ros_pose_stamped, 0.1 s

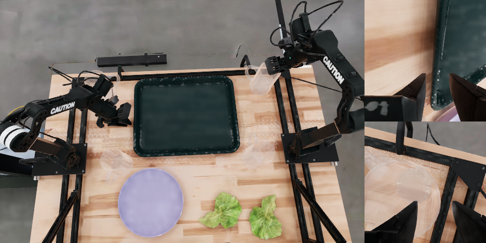R 309 -396 163, 22 7 -97, 25 -97 -1, 34. L 138 236 53, -27 -58 -76, 3 -80 60, 23. Camera -163 6 1003, 30 0 -95, -5 -100 -1
right_pose: {position: {x: 0.3091, y: -0.3965, z: 0.1630}, orientation: {x: -0.986, y: -0.123, z: -0.115, w: 0.020}}
right_gripper: {position: 0.0336}
left_pose: {position: {x: 0.1376, y: 0.2364, z: 0.0534}, orientation: {x: 0.939, y: -0.030, z: -0.136, w: 0.315}}
left_gripper: {position: 0.0229}

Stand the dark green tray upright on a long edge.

right_pose: {position: {x: 0.2794, y: -0.3882, z: 0.1900}, orientation: {x: -0.987, y: -0.119, z: -0.100, w: 0.042}}
right_gripper: {position: 0.0231}
left_pose: {position: {x: 0.1377, y: 0.2364, z: 0.0536}, orientation: {x: 0.939, y: -0.030, z: -0.135, w: 0.316}}
